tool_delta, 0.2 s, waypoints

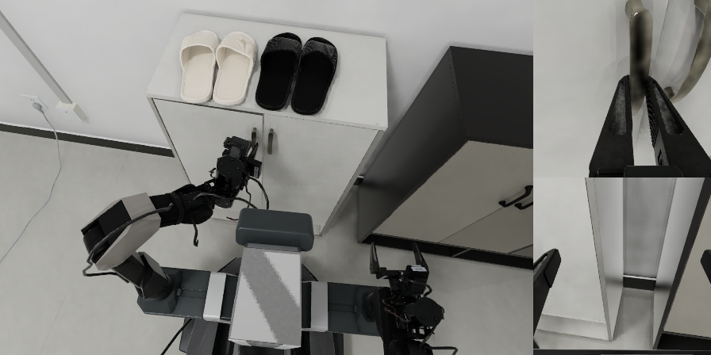R 348 788 209, 0 3 100, 100 1 0, 106. L -24 695 458, 36 22 91, 93 -1 -37, 12. Camera 576, 2 89 46, 100 -2 0

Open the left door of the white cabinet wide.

R515486525512488504493 L493501467504499500493
